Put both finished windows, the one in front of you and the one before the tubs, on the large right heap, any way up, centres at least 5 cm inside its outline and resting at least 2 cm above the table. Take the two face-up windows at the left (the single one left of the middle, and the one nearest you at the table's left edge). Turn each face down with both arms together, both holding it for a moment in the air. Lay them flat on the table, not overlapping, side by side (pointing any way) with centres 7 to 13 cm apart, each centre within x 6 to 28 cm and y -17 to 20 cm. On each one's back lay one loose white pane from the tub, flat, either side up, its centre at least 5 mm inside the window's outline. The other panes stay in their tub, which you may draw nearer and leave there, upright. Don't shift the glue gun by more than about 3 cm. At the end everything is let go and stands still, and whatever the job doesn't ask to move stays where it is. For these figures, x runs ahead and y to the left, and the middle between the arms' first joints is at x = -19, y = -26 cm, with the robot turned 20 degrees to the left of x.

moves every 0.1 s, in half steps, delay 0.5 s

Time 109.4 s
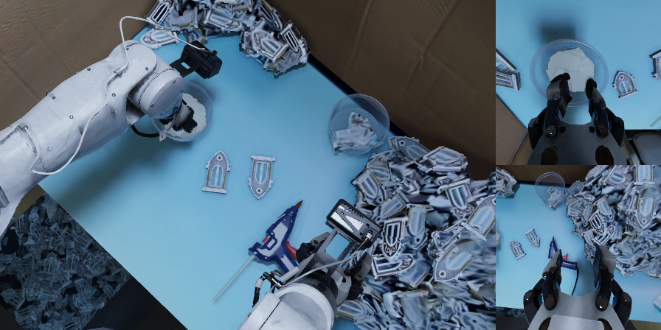C572 R539715289543570557579501439059e518702180 L472748353513598513576499434028e411665288

hold
hold
hold
hold
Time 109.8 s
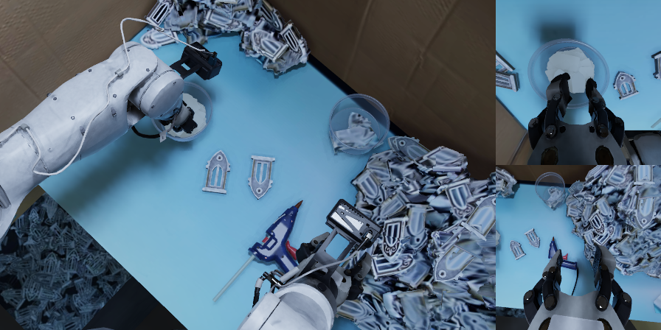C572 R539715289543570557579501439059e518702180 L472749353513598513575499434028e411665288

L499502498
L499504498
L499504498
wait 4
L499502498500502500487
L500502500500502500487
L499502498498500501491
L497502499498500501493
L497502499500500500493
L497502499500498500493
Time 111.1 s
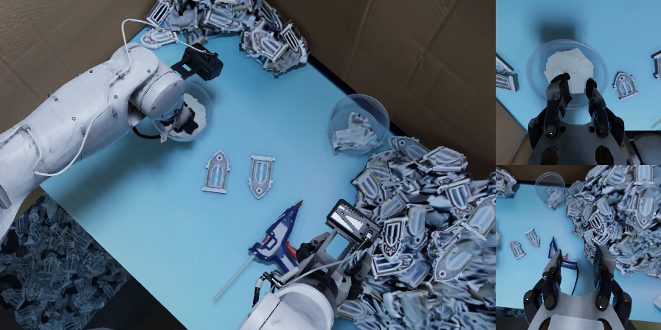C572 R539715289543570557579501439059e518702180 L472749353513598513575499434026e411665288

hold
hold
hold
hold
